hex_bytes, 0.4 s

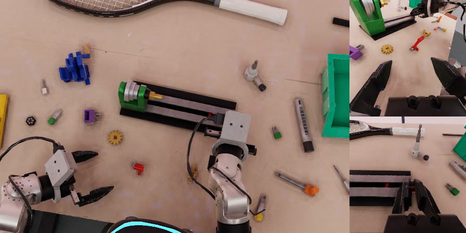R 129 905 256, 20 51 84, 98 -3 -21, 11. L -153 892 140, 85 40 34, 45 -22 -86, 82. Camera 936, 0 96 28, 100 0 0

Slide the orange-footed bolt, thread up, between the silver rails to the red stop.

7FB8027D28008C5838FFF800800800800800800000
